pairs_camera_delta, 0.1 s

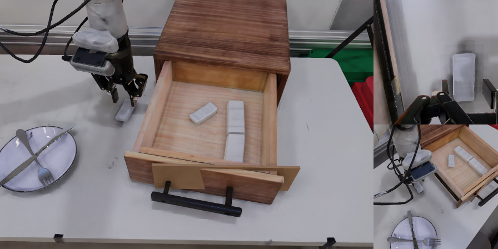R -164 -65 782, 0 65 76, -97 -20 16, 48. Camera 607, 0 -64 -77

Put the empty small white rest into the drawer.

position x=+0 y=+1 z=+2 rotation rx=+0.0 ry=+0.0 rz=-0.1 grip=+1
